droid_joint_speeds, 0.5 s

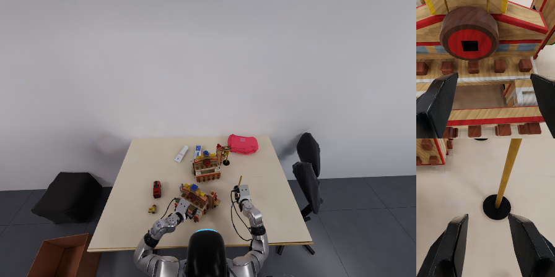R joints -40 -40 -6 -12 55 72 -16, 384 -186 101, 83 13 -54, 16 -99 2, 36. L joints -30 48 -3 -40 -83 65 30, 292 85 118, 74 -47 -49, -53 -85 1, 66. Camera -61 -8 1004, 70 1 -72, 2 -100 1

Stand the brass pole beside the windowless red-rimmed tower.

[-0.08, 0.11, 0.08, 0.23, -0.11, -0.21, -0.12, 0.57, 0.00, 0.00, 0.00, 0.00, 0.00, 0.00, 0.01, 0.18]
